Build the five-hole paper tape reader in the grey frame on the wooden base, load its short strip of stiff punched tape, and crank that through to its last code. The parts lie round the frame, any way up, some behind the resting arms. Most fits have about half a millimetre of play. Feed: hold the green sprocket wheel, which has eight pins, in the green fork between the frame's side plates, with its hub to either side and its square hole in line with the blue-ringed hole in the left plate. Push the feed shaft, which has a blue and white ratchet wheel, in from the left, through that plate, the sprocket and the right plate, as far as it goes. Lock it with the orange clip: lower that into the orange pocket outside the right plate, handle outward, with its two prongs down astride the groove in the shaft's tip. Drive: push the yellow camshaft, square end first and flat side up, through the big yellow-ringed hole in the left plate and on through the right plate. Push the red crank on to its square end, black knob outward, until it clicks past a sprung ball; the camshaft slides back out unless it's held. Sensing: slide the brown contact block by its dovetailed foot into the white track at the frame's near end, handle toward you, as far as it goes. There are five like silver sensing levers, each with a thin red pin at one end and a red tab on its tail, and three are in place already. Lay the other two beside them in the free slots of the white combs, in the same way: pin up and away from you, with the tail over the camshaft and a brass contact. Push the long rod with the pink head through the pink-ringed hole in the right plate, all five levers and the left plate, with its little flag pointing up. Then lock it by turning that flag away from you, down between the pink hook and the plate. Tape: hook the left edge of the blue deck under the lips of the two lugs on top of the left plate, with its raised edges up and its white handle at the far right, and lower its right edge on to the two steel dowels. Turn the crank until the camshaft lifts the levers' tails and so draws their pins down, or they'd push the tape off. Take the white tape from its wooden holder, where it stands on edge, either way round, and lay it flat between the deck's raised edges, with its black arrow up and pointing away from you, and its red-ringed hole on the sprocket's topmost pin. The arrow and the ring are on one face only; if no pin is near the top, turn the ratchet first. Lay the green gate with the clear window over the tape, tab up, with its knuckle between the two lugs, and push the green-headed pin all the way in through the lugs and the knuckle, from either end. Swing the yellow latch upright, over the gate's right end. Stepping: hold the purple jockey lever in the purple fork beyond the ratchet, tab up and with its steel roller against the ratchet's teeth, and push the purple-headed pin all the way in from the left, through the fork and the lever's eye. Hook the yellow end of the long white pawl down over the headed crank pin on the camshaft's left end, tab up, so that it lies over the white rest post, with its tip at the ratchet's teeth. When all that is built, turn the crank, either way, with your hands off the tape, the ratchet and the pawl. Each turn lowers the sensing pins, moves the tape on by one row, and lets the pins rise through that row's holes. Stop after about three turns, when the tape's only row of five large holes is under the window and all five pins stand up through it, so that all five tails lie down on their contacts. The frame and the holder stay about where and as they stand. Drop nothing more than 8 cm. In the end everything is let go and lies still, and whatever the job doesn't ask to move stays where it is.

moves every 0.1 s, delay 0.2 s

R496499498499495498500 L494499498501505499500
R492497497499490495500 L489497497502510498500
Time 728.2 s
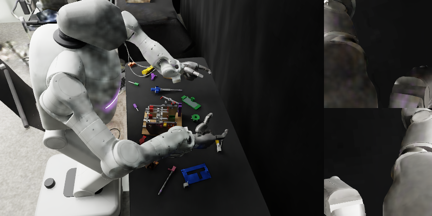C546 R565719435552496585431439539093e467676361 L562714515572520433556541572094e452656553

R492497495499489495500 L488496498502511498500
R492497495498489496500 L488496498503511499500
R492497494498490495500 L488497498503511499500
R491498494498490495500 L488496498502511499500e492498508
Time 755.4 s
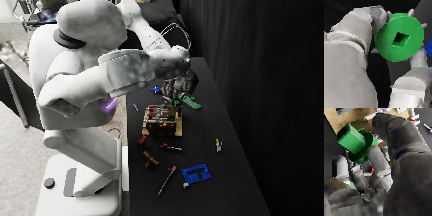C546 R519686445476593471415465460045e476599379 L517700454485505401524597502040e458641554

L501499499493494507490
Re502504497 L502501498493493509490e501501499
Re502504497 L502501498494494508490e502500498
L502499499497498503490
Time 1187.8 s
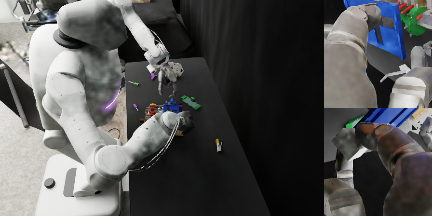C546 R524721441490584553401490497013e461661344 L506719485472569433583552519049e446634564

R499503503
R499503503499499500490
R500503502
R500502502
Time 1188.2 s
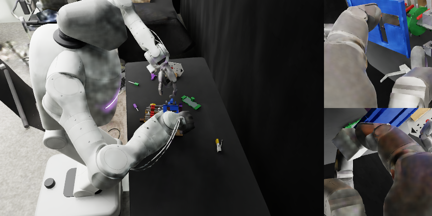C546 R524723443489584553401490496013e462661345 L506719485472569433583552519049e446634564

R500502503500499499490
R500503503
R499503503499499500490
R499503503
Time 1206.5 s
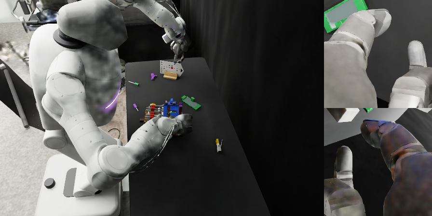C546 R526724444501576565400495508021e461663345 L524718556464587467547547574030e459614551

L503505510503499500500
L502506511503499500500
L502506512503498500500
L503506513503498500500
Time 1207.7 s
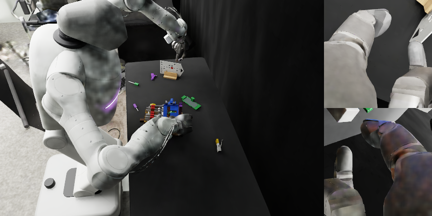C546 R526724444501576565400495508021e461663345 L528723568466591475544539581030e464620547

L501504504501499500500
L501503504
L501503503501500500500
L501503503
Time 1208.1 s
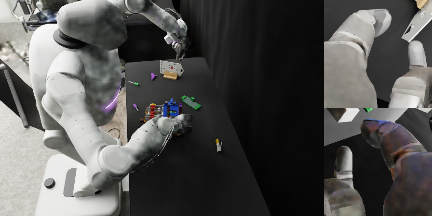C546 R526724444501576565400495508021e461663345 L528725570467591477544537582030e465622546

L501503503501499499500
L501503503
L501502502
L500502501
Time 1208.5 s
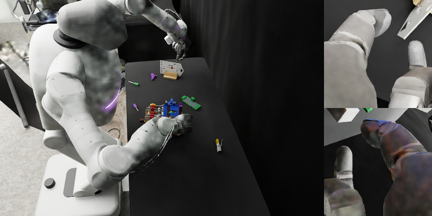C546 R526724444501576565400495508021e461663345 L529726572468592478543535583030e465624546

L500502502501500500500
L501502503
L501502503
L500503502
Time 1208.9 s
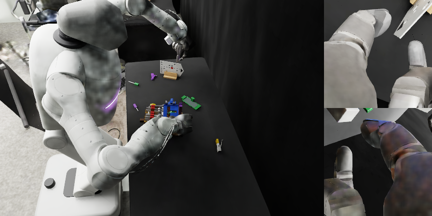C546 R526724444501576565400495508021e461663345 L529727573468592479543534583030e466625546

L501503502501499500500
L501502502
L501502502
hold
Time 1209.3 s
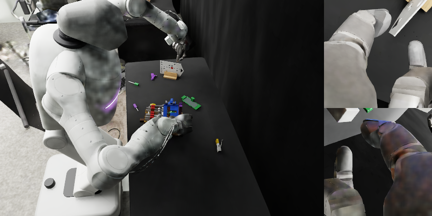C546 R526724444501576565400495508021e461663345 L530728574468592480543533584030e466626546

hold
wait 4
L504503499507497499500
L507505498512493498500
L505503497508496499500
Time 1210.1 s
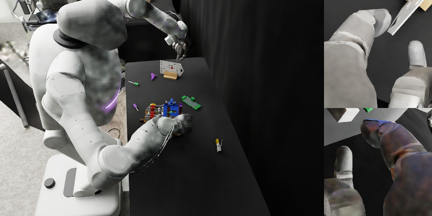C546 R526724444501576565400495508021e461663345 L530729575469594483541529586030e466627545

L504503498508496499500
L505505498511493498500
L504505497508495499500e511502481
L502505498505497499500e510503482
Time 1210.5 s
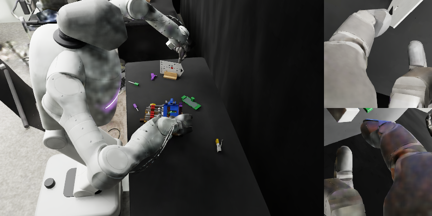C546 R526724444501576565400495508021e461663345 L533731574472596495533515593030e469628540

L503504498504498499500
L501505499503498500500
L501506500503498499500
L501505499502498499500
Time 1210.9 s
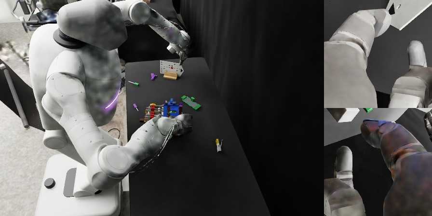C546 R526724444501576565400495508021e461663345 L533733573473596499530509595030e472629535

L500504499502498500500e506504486
L500504500e507504484
L502502498502500500500
L500502500501500500492
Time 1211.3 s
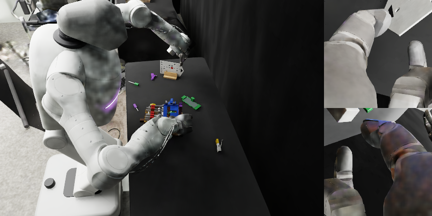C546 R526724444501576565400495508021e461663345 L533735573474597501527506596030e473631532

L500503501500500500492
L499503501
L499503500e503503490
L499503501e504504488
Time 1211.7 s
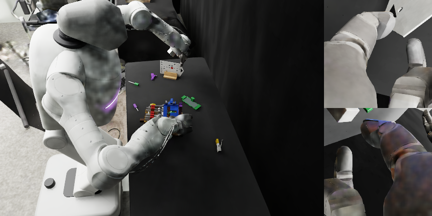C546 R526724444501576565400495508021e461663345 L534736573474596502527505596023e474633530

L500503499
L499504500
L500504500501499499500
L500503500
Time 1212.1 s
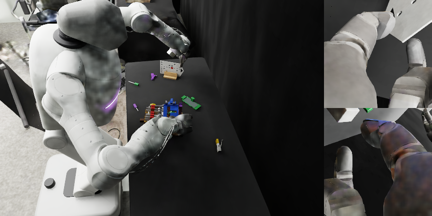C546 R526724444501576565400495508021e461663345 L533737573474596502527505596023e475634527

hold
Le502502495
L500500501500500500478e502501495
L500500499500501501478
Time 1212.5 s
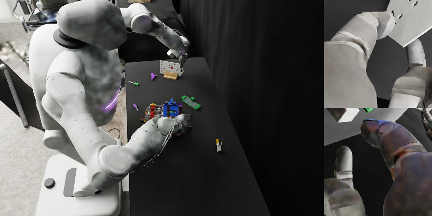C546 R526724444501576565400495508021e461663345 L533738573475597502526504597023e475635527

hold
hold
hold
hold
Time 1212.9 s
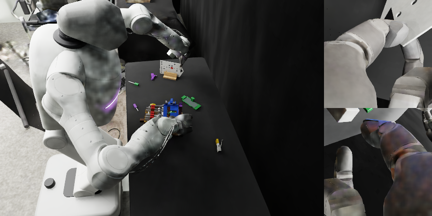C546 R526724444501576565400495508021e461663345 L533738573474597502526505596000e475635526

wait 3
L500499501
L500497501
L501497501
L501496501
L500496501
L501496501e502498493
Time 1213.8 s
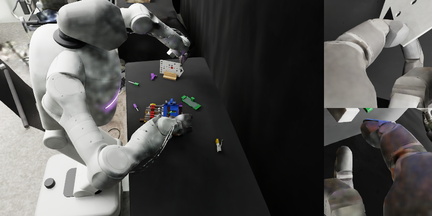C546 R526724444501576565400495508021e461663345 L533737573474596502526505596000e475635525

L501496501e503498492
L501497499
L501496500
L501496500
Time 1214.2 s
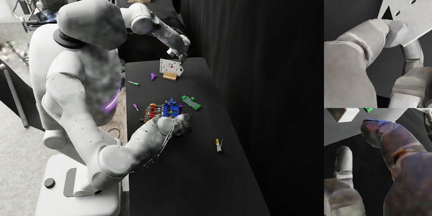C546 R526724444501576565400495508021e461663345 L533736573473596503527505596000e476633524

L501496500
L501496501
L501496501
L500497500e502498493
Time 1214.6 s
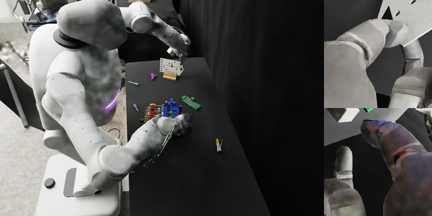C546 R526724444501576565400495508021e461663345 L533734573474596503527505596000e476632523

L500496500e502498493
L501496499
L501496500
L501497500
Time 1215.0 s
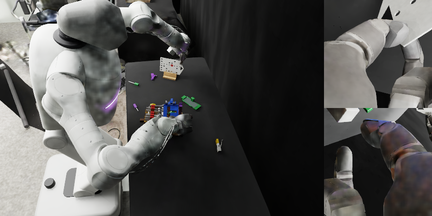C546 R526724444501576565400495508021e461663345 L533733573474596503527505596000e477631522

L501497500
L501497500
L501497500
L500496501
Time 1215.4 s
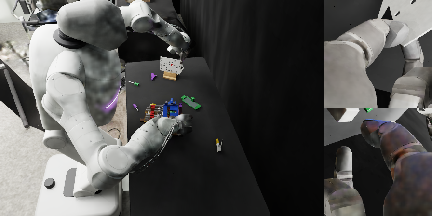C546 R526724444501576565400495508021e461663345 L533732573474596503527505596000e477630522

L500496501
L501496500
L501497500
L500497501
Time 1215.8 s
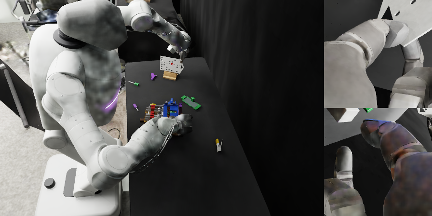C546 R526724444501576565400495508021e461663345 L533730573474596502526505596000e477629522

L500497501e501498494
L501496500e501498494
L501496499
L501496500
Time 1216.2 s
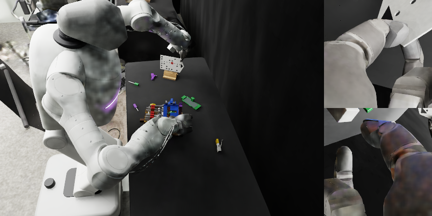C546 R526724444501576565400495508021e461663345 L533729574474596503527505596000e477628521

L500497500
hold
hold
hold
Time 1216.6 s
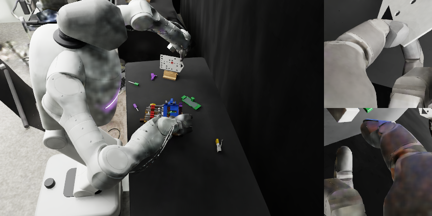C546 R526724444501576565400495508021e461663345 L533728573474596502526505596000e477627520

hold
R498499501500498502527 L502495498498499500500
R496498503501497504527 L504490495495499500500
R496496504501497504513 L504488493495498501500
R495497503500496504500 L504488493495498501500
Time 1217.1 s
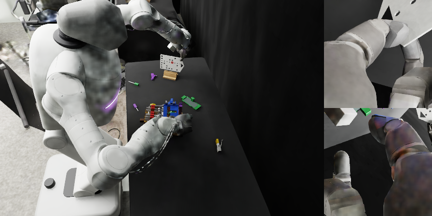C546 R525724445498576565401492506040e462663345 L534727573473596500526507596000e477626520

R495497503501496504500 L504489493494499500500
R496497504501496505500 L503489493494499500500
R495496504500496505500 L503491491494498501500
R494495505500496505500 L503493489494498501500
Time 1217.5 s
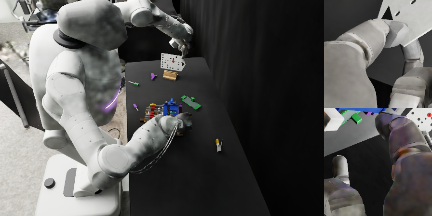C546 R522723446488575565401484500047e462662346 L535721569472596491524516596000e476623522

R494496505501496505500 L502494488494498501500
R494496504501496505500 L503494488493498501500
R494496504500496505500 L503494488493498502500
R497497503500497503500 L501496493496499501500
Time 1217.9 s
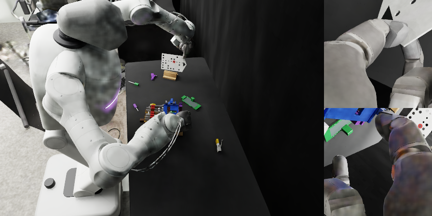C546 R519721448478573564403476494047e463661346 L537718564470594481521526594000e476621523

R496497504500498504500 L501498493496499500500
R493496505499497505500 L502496489494498501500e501502496
R493495505499497505500 L502496487493498501500e502502495
R494495504499497506500 L502497486493499501500
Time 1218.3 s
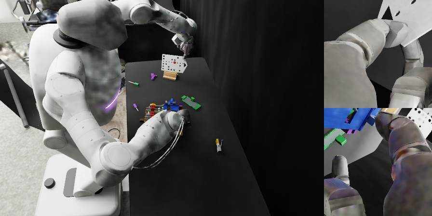C546 R517720449470572562405470490047e465661347 L537716560469591473518534592000e476621523

R493496504499497506500 L501496487494499502500
R495497504499498503500 L501497491496499501500
R495496504499498503500 L501498490495499501500
R493495504498498505500 L500498487494499501500
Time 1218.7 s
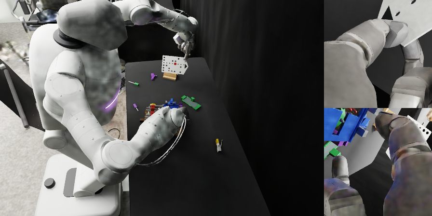C546 R514718451462571560408463487047e466660348 L538715555468588465517542589000e476621523

R493495505498499506500 L500498487494499501500
R493495505498499506500 L501497487493498501500
R493495505498499505500 L501498487494498501500
R494496505498499504500 L500499489495499501500e502503495
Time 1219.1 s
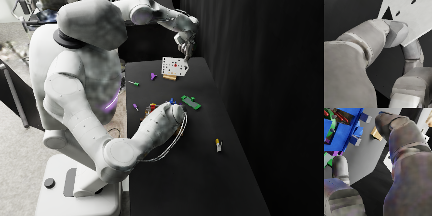C546 R511717453455569557412454486047e468659349 L538713549467584456515550585000e476622523

R497498502e505492502 L500499488495499501500e502503494
Re504492500 L501499485494499501500
L501499486494499501500
L500499487494499501500
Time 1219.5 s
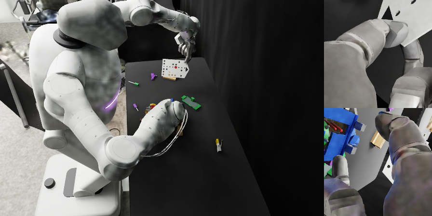C546 R510716454452568555414451486047e469658350 L538713544467579449512557581000e476622522

L500499486494499501500
L500499487494499501500
L500500492496499501500
L499501492497499501500
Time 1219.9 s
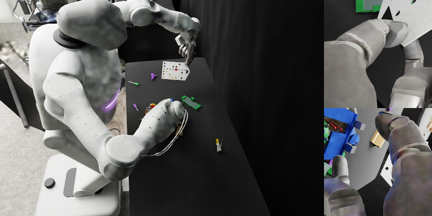C546 R510716454452568555414451486047e469657350 L538712538466574442511564576000e476623522

Re503493501 L499500487495499500500
Re503492501 L500500485494499500500
L500500486495499501500
L499500487495499501500
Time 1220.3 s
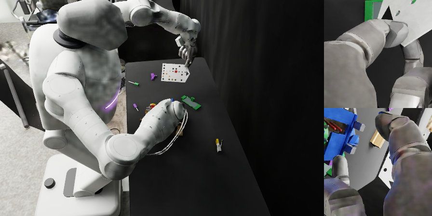C546 R510716454452568555414451486047e470656350 L538712533466570437509569572000e476623523

L500500486494499501500
L500500488495499501500
L499501488496500501500
L499501486495500500500
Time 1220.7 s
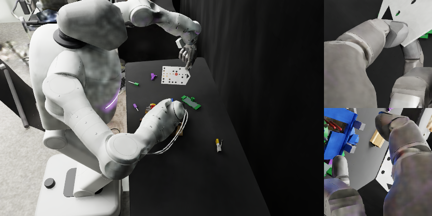C546 R510716454452568555414451486047e470655350 L538712528466565432507574567000e476624522

Re503493501 L499502486495499500500
Re503493501 L499501486495499501500
L499501486495499501500
L499501486495499501500
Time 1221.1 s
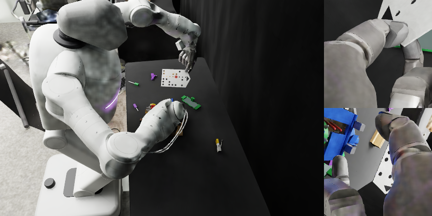C546 R510715454452568555414451486047e471654351 L537713522466559427506579561000e476624522

L499501486495499501500
L499501491496500500500
L499502491496500500500
L499503488496499501500
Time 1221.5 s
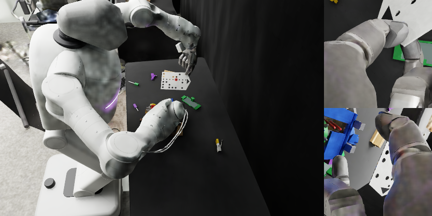C546 R510716454452568555414451486047e471653351 L537713517466554423505583556000e477625522

L498503486495499501500
Re503493501 L498502486495499500500
Re503492501 L499502486495499500500
L500502486495499500500
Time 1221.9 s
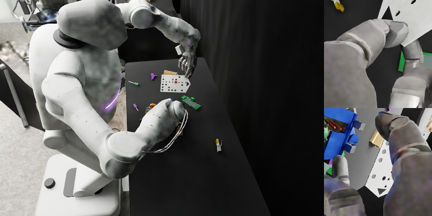C546 R510716454452568555414451486047e471653351 L536714512466549420504586551000e477626521

L498503486495500501500
L499502488496500501500
L499502489497499500500
L498503487496499500500
